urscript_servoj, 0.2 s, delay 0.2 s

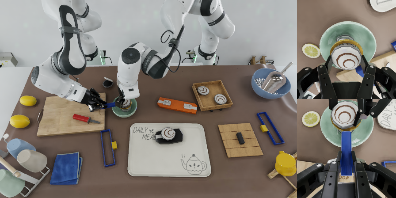R joints 23 6 -21 -126 46 117 -125, 501 -244 91, -12 61 -79, 98 20 0, 20. L joints -64 35 18 -80 -24 115 -98, 478 -148 87, -10 -18 -98, 88 -47 0, 63. Camera 1044 -44 891, -58 3 -81, 3 100 1
servoj([0.4025, 0.1055, -0.3719, -2.1996, 0.8085, 2.0437, -2.1899]) # right
rq_move(197) # right
servoj([-1.1217, 0.6160, 0.3221, -1.3895, -0.4155, 2.0153, -1.7058]) # left
rq_move(70) # left

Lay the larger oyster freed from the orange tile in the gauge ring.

servoj([0.4025, 0.1055, -0.3719, -2.1996, 0.8074, 2.0437, -2.1899]) # right
rq_move(254) # right
servoj([-1.1236, 0.6099, 0.3266, -1.3944, -0.4136, 2.0136, -1.7050]) # left
rq_move(188) # left
